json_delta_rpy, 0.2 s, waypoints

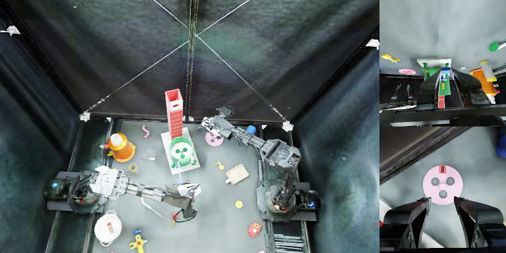R 321 -154 99, 22 -13 -97, -50 -86 0, 34. L 45 13 100, 48 14 -87, -30 95 -2, 22. Camera -207 7 1226, 44 -2 -90, 4 -100 4

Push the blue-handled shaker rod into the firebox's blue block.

{"right": {"position": {"x": 6.9, "y": -5.6, "z": 4.4}, "rotation": {"roll": 0.4, "pitch": -0.7, "yaw": -1.3}, "grip": 0.56}, "left": {"position": {"x": 29.7, "y": 7.1, "z": -1.0}, "rotation": {"roll": 0.9, "pitch": -0.5, "yaw": 1.5}, "grip": 0.31}}
